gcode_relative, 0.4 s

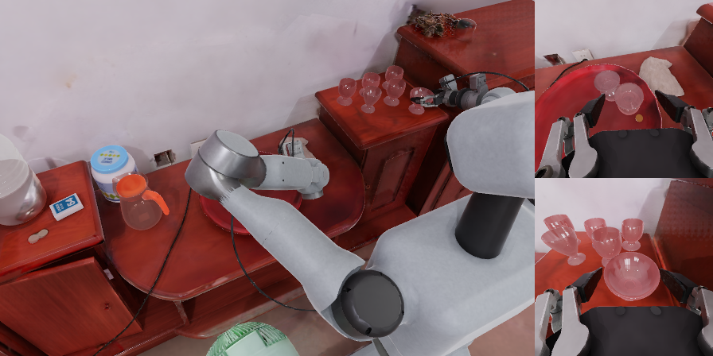R 632 -529 206, 86 6 -50, 7 -100 0, 95. L 616 57 117, 75 -8 -66, -11 -99 0, 85. Camera -151 453 1053, 59 -27 -76, -42 -91 0

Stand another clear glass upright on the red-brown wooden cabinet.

T1 G91 G1 X-0.4 Y-0.4 Z2.3 A0.1 B-0.2 C0.1 S100.1
T2 G91 G1 X16.9 Y-1.2 Z-31.8 A-0.1 B0.0 C-0.1 S76.9
